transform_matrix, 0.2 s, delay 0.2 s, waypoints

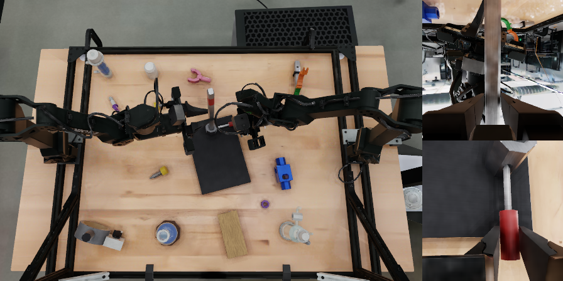R 96 -78 40, 9 55 -83, 93 24 26, 15. L 76 7 182, 25 -95 -17, 97 25 0, 18. Camera -160 -3 949, 21 1 -98, 0 -100 -1
right matrix: -0.346 0.934 0.086 0.096 0.799 0.245 0.549 -0.078 0.492 0.259 -0.831 0.040; gripper: 0.015
left matrix: -0.041 0.968 0.249 0.076 0.161 0.252 -0.954 0.007 -0.986 0.001 -0.166 0.182; gripper: 0.018

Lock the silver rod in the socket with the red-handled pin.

right matrix: -0.340 0.936 0.087 0.095 0.801 0.240 0.549 -0.072 0.493 0.256 -0.832 0.039; gripper: 0.000
left matrix: -0.043 0.967 0.250 0.075 0.161 0.253 -0.954 0.007 -0.986 0.000 -0.166 0.182; gripper: 0.000
